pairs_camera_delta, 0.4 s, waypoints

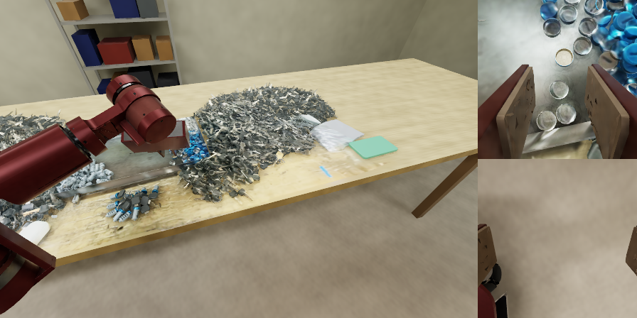R 412 719 532, 1 64 77, 100 -4 2, 74. L -206 -22 607, -8 31 95, 99 -10 11, 26. Base. Camera 452, 0 -74 -67

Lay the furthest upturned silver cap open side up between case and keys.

R: position x=+0 y=+0 z=+0 rotation rx=+0.0 ry=+0.1 rz=+0.0 | L: position x=+0 y=+7 z=+10 rotation rx=-0.8 ry=+0.1 rz=+0.1 grip=-1 | base forward=+0 left=+0 turn_left=+0.0
